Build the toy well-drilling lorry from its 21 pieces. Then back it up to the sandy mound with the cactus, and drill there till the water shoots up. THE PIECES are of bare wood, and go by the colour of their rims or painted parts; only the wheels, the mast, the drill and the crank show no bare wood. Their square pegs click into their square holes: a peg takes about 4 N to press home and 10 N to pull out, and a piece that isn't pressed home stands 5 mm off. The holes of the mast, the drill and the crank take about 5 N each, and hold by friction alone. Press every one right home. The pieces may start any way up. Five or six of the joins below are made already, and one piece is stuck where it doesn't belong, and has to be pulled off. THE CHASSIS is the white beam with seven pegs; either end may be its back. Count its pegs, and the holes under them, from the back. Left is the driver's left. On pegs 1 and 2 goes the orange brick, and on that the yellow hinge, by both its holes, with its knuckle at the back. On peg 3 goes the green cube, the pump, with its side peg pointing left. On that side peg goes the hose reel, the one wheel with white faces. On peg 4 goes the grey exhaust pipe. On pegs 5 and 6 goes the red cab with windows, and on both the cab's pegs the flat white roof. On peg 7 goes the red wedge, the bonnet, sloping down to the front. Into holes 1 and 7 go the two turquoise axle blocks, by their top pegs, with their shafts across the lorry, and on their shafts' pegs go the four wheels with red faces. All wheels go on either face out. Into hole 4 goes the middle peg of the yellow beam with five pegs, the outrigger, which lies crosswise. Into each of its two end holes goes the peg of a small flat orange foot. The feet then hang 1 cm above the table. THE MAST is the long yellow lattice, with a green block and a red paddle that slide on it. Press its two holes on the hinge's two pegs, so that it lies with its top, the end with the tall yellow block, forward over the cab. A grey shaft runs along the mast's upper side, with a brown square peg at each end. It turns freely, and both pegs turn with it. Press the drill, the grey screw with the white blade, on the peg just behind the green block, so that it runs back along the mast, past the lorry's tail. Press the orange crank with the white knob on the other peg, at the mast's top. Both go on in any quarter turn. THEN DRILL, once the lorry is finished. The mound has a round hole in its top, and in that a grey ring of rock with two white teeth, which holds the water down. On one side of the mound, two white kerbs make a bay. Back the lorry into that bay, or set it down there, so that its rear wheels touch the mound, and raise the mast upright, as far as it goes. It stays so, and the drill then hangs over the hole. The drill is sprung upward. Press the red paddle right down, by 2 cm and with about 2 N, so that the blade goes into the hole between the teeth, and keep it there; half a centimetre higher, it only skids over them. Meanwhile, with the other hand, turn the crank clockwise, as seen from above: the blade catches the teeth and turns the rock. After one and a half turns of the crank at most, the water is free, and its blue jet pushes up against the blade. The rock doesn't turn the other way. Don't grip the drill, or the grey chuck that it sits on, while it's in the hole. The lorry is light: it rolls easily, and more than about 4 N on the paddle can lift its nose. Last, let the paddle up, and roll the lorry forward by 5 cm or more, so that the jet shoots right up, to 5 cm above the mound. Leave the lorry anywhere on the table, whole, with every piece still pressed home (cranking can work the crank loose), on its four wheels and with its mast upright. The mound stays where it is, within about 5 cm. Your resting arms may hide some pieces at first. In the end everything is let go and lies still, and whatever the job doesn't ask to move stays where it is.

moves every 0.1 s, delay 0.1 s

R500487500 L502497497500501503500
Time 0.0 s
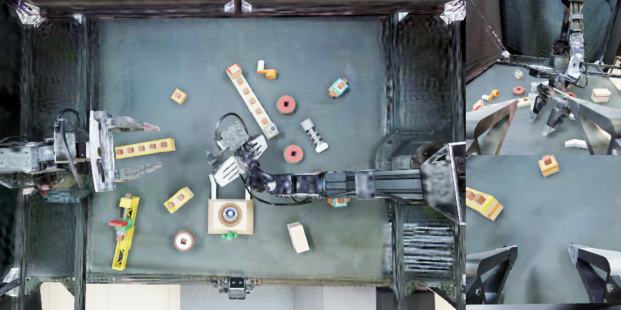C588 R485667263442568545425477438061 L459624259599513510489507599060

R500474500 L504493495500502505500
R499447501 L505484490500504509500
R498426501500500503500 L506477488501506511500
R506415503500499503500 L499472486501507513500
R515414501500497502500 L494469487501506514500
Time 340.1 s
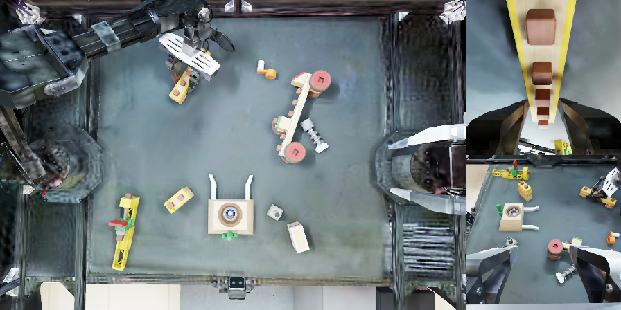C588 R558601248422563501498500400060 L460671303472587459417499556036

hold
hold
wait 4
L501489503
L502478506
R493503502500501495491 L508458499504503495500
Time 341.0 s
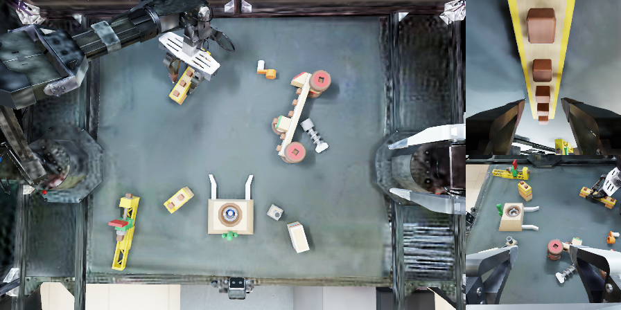C588 R558601248422563501498500400060 L461669303471586459417499556043

R487503505500502491491 L512445490508507490500
R477509509499504482495 L514435478513512483500
R471511513499506477500 L512434465515515481500
R467517516498507474500 L506438458515517479500
R465519518497507473500 L500442456515517479500
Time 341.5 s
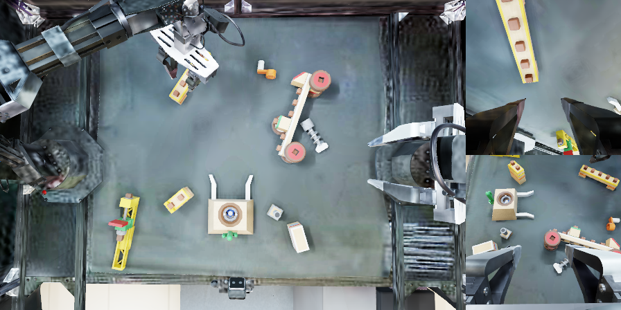C588 R550605250438579504494500400052 L465646296484595475427506568043

R465523521497508472500 L493446455515518478500
R466526522496508472500 L489447455515518477500
R469530523496507473500 L484452455514518476500
R471533524496507473500 L480457455513518476500
R473536525495508474500 L476462458513518475500
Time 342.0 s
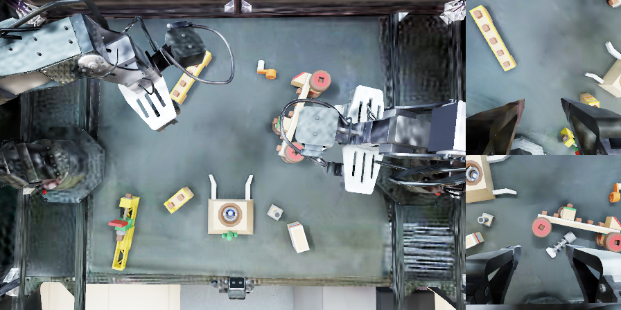C588 R535618259479598503483499401052 L462621276516599497451511587043

R476539525494508474500 L474467460513518475500
R479542526494508474500 L471473463512518475500
R482545526493508474500 L470477465511518475500
R487547525493507475500 L470484469510517476500
R491547525493507476500 L471488472509516477500
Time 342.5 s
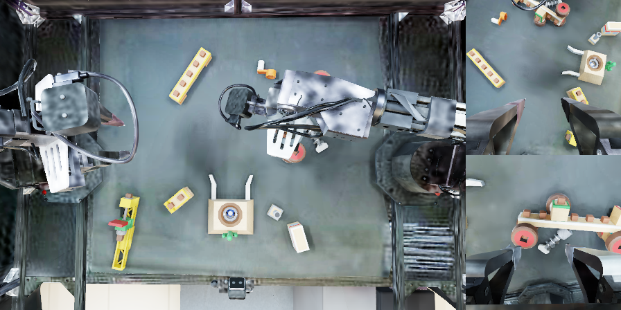C588 R525640270522597493472499404052 L448605259554584504481508598043

R496542521494506479500 L475493478507514480500
R499536517495505483500 L479497482506513483500
R502526510497504491500 L486502488505509488500
R504518503499502497500 L491504490503507491500
R502505502 L498507494502504497500
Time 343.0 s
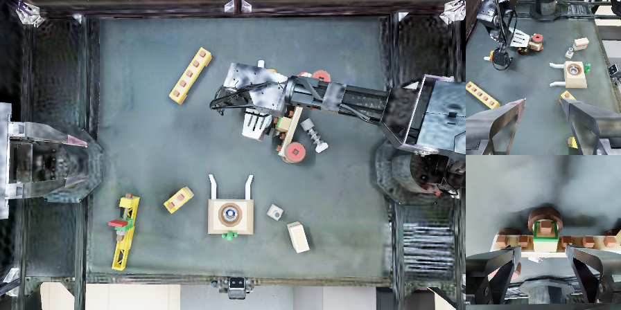C588 R524660277547586482465500406052 L436599251578563498501501600043

R502498500 L503508498
R502493500 L505509499
R503492500 L506509499
R503492500 L506509500
R503492500 L506509500
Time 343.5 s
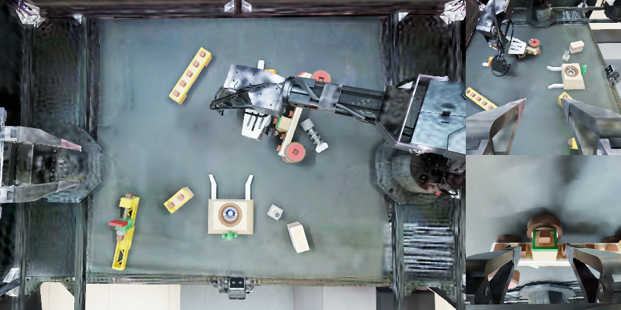C588 R524663278547587482465500406052 L435599250580560497504499600043

R503491500 L507509500
R503492500 L506509500
R503492500 L506509500
R503492500 L506508500
R503491500 L506509500
R502491500 L506508500
R501491500 L506510500500500503500
R500492501 L507508500
R500491500 L507508501
R500491501 L507508501
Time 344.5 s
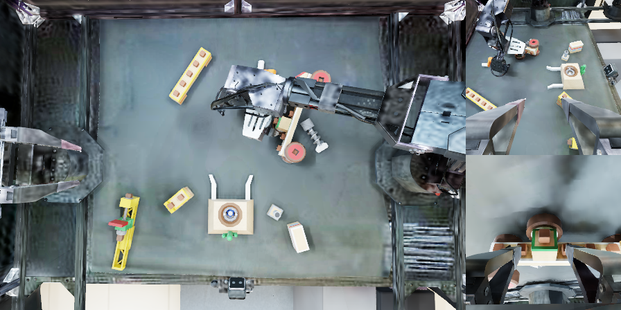C588 R524663278547586482465500406052 L435599249580560497505500600043

R500491500 L506509501
R500492500 L506509501500499503500
R502495500 L506509501500500503500
R504500499 L506508500
R505503499 L506509501500499503500
R505505499501500503500 L507509500500499503500
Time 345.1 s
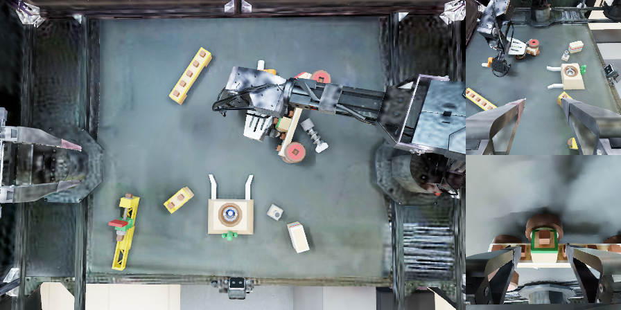C588 R525664277548586482465500406052 L435599250580560497504500600043

R503500499501500503500 L507509500500500503500
R502496499 L506509500
R500494500501500502486 L506509500
R499494501501500502486 L506509501500499503500
R499495500501500502460 L507508501500499503500
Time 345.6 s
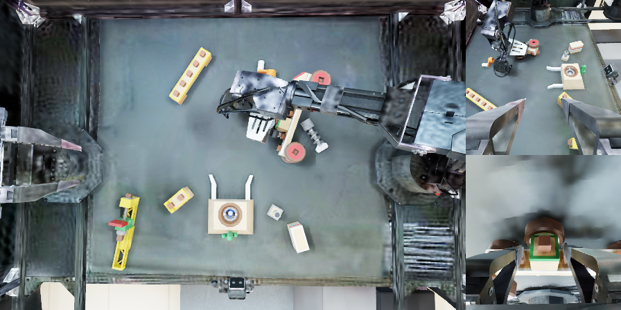C588 R526667277547587482464500407043 L435599250580560497505500600043

R499494500500500502461 L506508500
R500493499500500501470 L507508499
R500494500500500501471 L506508499500500503500
R499493500500500502471 L507508499
R499493500 L506508500500500503500
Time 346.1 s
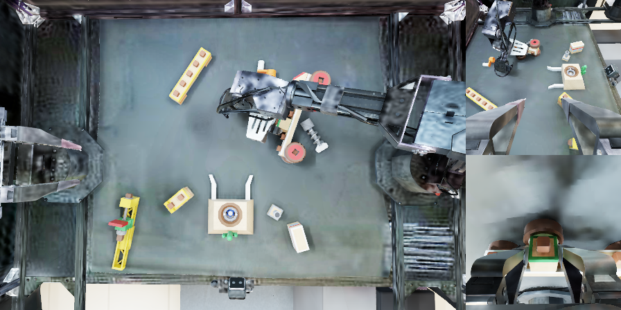C588 R526667277546587483464500407030 L435599250580560497504500600043

R500493500 L506509500500500503500
R500494500 L506508500500500503500
R500494500 L507508501500500503500
R500494500 L507508501500500503500
R500494500 L507508502501499503500
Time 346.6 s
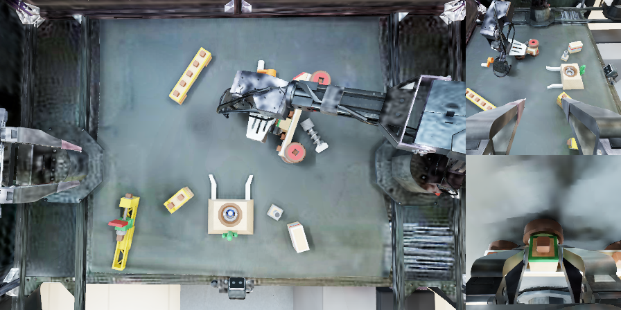C588 R526667277546587483464500407030 L435599249580560496505500600043

R500493500 L506508501500499503500
R500493500 L507508500500500503500
R500493500 L507508500
R500493500 L507509500500500503500
R500493500 L507508501500499503500
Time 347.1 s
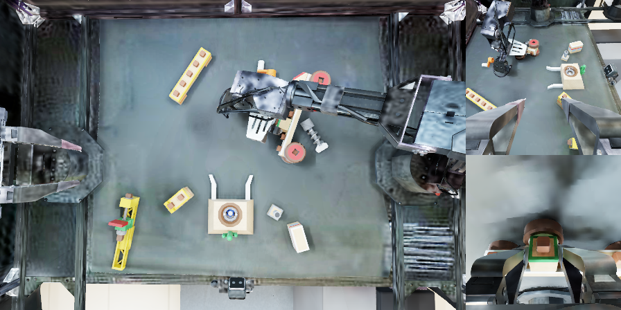C588 R526667277546587483464500407030 L435599249580560496505500600043

R500494499 L506508501500499503500
R499494500 L507508501500499503500
R500494500 L507508500500500503500
R500493500 L507508500
R499493500 L507508500
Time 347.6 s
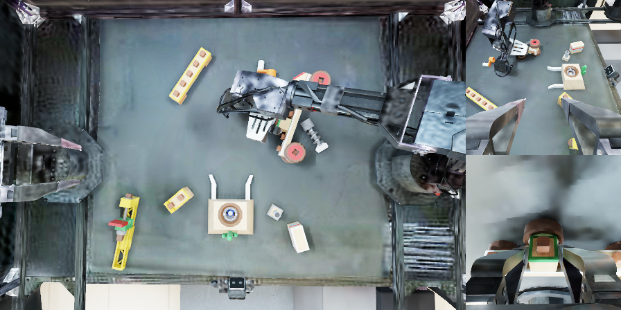C588 R526667277546587482464500407030 L435599250580560497504500600043

R500493500 L507508500501500503500
R500493500 L507509500500500503500
R499486500 L507508500
R498479500500500500490 L507508500500500503500
R489469497507499506490 L507508501500499503500
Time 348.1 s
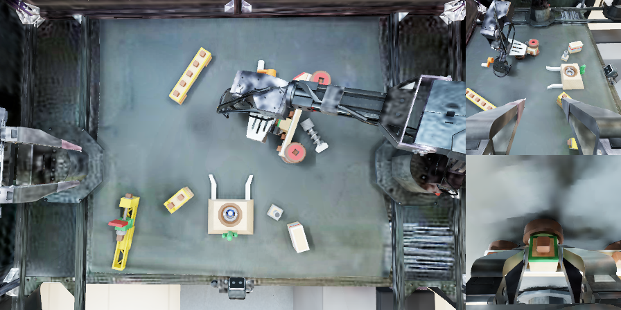C588 R527667277547586482464500407030 L435599249580560496505500600043

R478462495515497512490 L507508500
R471459490519495518490 L507508500500500503500
R467460484521493520490 L507508500500500503500
R466459483520494523490 L507508500500500503500
R469460483519494523490 L507509500500500503500
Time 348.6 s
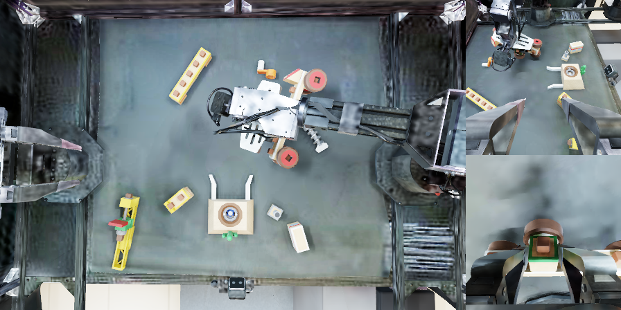C588 R518656274532595503466515407030 L435599250580560496504500600043

R471457480516494524490 L507509501500499503500
R471456479515494524490 L506509501500499503500
R472453476514494526490 L507508500501500503500
R472450473513493527490 L506508500
R474446470510493528490 L507508499
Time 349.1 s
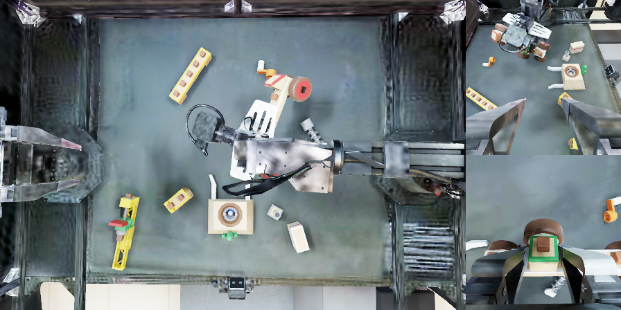C588 R505641265499596527466525409030 L435599250580560497504500600043

R476444468508492528490 L507508499500500503500
R480443467506492527490 L507508500500500503500
R483443467505492527490 L507508500500500503500
R487443465504492526490 L507508500500499503500
R489442464503492526490 L506508501500499503500
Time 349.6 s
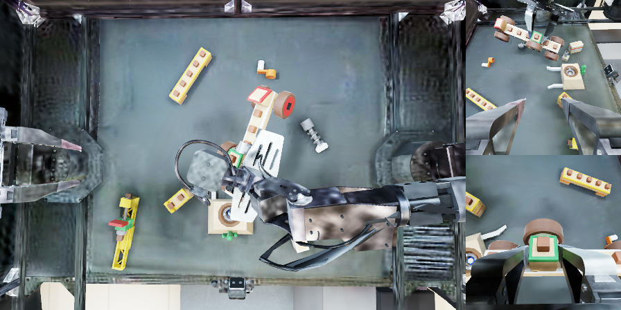C588 R496622251461586534466520408030 L435599250580560497504500600043

R492441463501491526490 L515507495498501500509
R495442463500491525490 L523505490495503498509
R499442463499490524490 L543513485491504497505
R502443463498490523490 L560522484488502497500
R504449468498491520490 L570532491485497496500
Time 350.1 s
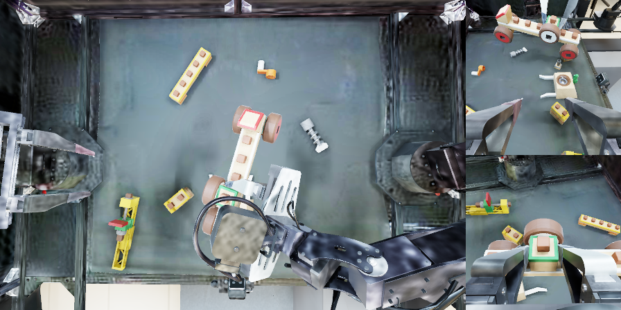C588 R492601236431567527471509405030 L443599246583554490508506599051

R506454471497492518490 L573537498484494495500
R506461478498493515490 L567544513485487495500
R506468482499494512490 L562550527485481496500
R504478490500496508490 L548555540489477498500
R503485495500498505490 L538558549492474500500
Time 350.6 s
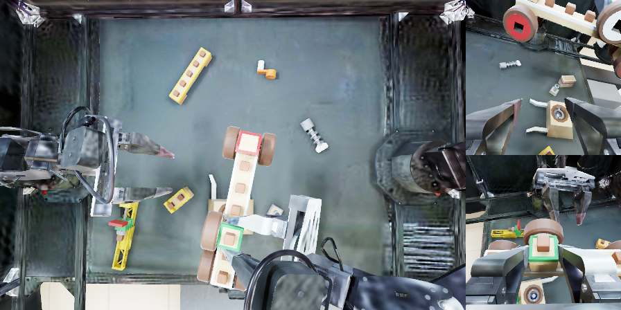C588 R494588225417553518479500402030 L471613247590543491497528596051

R502489498500499503490 L523561555496472502500
R502490499501499503490 L512562558499472503500
R502489499500499503490 L498562560503471506500
R502490499501499503490 L489561561505470508500
R502491499500499503490 L477560559506471510500
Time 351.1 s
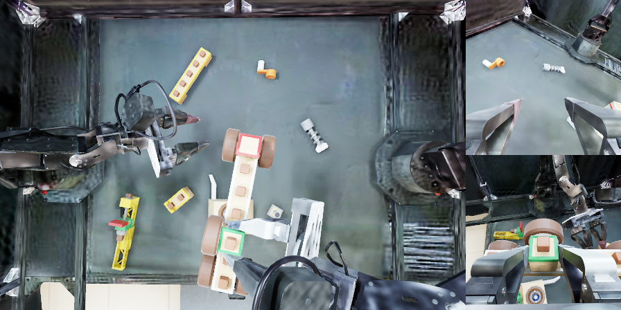C588 R494587225416552517480499402031 L479634270586544524460531586051

R502491499501499503490 L469559558508472512500
R501489499500499503490 L461553555510473513500
R502489499500499503490 L455550552511474514500
R501490498501499503490 L455543543511478514500
R501490499501499503490 L457537537510482514500
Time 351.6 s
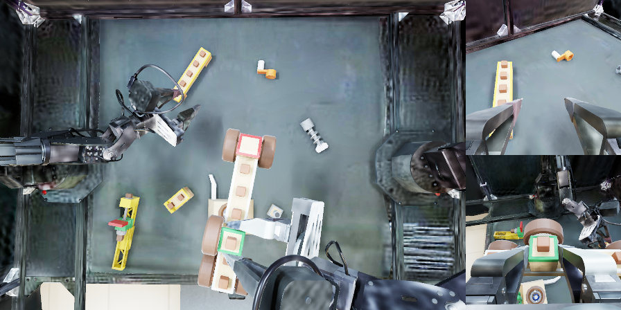C588 R494587225416552517480499402031 L468654292563549560426514566051

R501490499501499503490 L472532526507489510500
R501490498500499503490 L485528518504494506500
R502490498 L492520509502498504500
R501490499 L494512505501499504500
R501490499501499503490 L494507503501500503500
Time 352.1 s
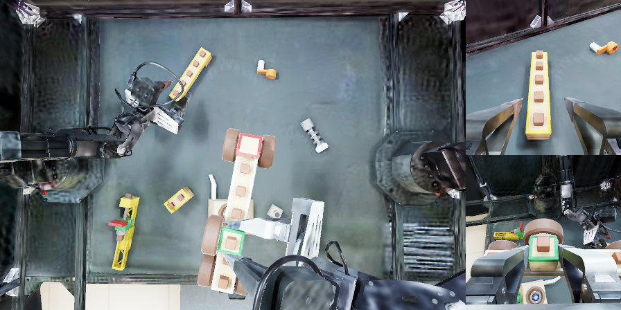C588 R494587225416552517480499402031 L461663301551550571418503557051

R502491499 L494507502
R502491499 L495506502
R502490498 L495507501
R502490498 L495506502
R502490498 L494507502
R502490498 L494507502
R502490498 L494507502
R502490498 L495506502
R502490499 L494506502
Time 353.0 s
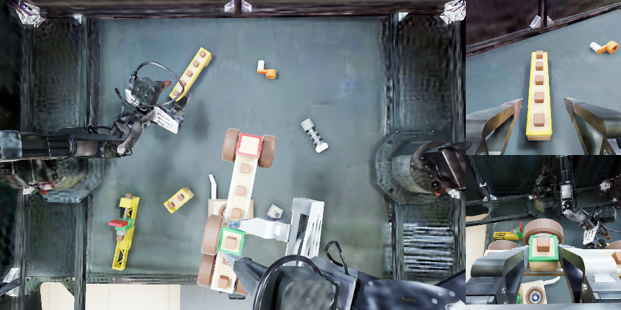C588 R494587225416552517480499402031 L461663301551549571418503557051

R501492499 L494507501
R500495499 L495506502
R500497499 L495506502
L494507502
R500498498 L494507501
R500498498 L494506502
R500497499 L494506502
R500498499 L494507501
R500498499 L494507502
R500498499 L494507502
R500498499 L494506502
L494506501
R499498500 L494507502
L494507502
L495506502
R500498500 L495511504501499503500
R500497499 L495517506501498503500
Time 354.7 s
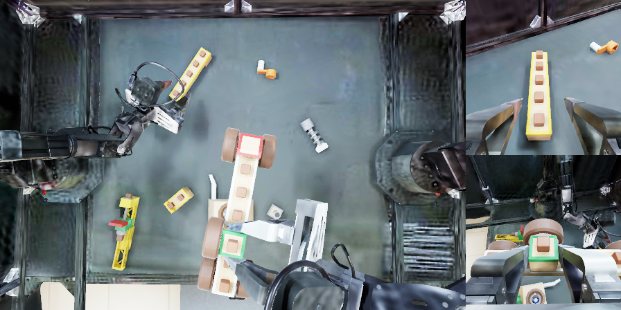C588 R494585225415550517481499402031 L461664301551550571418503557051

R501498499 L496519508501498503500
R500498499 L497518509501498502500
L497518509502499503500
L498518509502499502500
R499499501 L497514507
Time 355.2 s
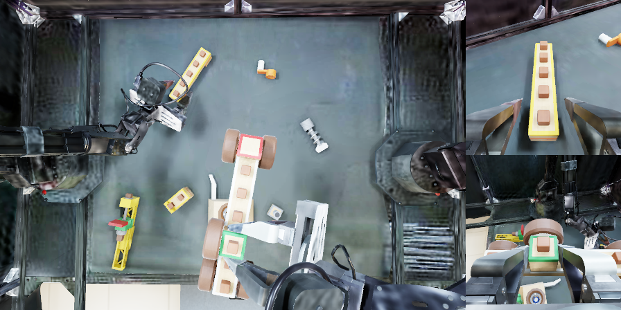C588 R495585224415550516481500402031 L460670303548551572417501555051

R499498501 L497508504
L497504502501499502487
L498502501501499502487
L497502501500499501460
L497503501500500501461
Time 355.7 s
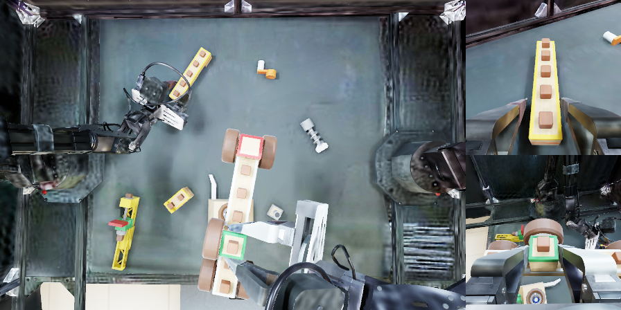C588 R495585224415550516481500402031 L461671305547550572416500554035

L497503501500500501470
L497503500500500501471
L497503500501500501471
L497503500
L497503500
L497502501
L497503501
L497503501
L497502500
L497503500
L497502500
L497502500
L497502500
L497503501
L497502500
L497502501
L498502501
L497502500
L497503500
L500491499500501500490
L502478498
L521469486497508496490
